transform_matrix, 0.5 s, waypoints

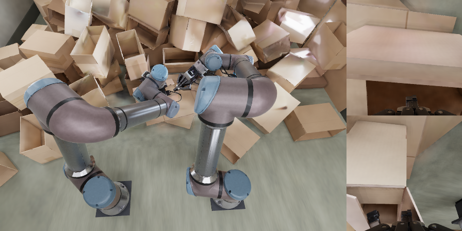R 552 -62 276, -26 72 -64, -94 -34 1, 0. L 583 61 234, 39 14 -91, -34 94 0, 0. Camera -133 -23 1119, 52 -1 -86, -5 -100 -1
right matrix: 0.214 -0.940 -0.264 0.552 -0.606 -0.340 0.719 -0.062 -0.766 0.007 -0.643 0.276; gripper: 0.000
left matrix: -0.854 -0.340 0.394 0.583 -0.308 0.940 0.145 0.061 -0.419 0.002 -0.908 0.234; gripper: 0.000

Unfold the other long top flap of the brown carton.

right matrix: 0.213 -0.940 -0.265 0.551 -0.605 -0.340 0.720 -0.062 -0.767 0.007 -0.642 0.275
left matrix: -0.852 -0.341 0.398 0.601 -0.309 0.940 0.143 0.067 -0.423 -0.002 -0.906 0.265
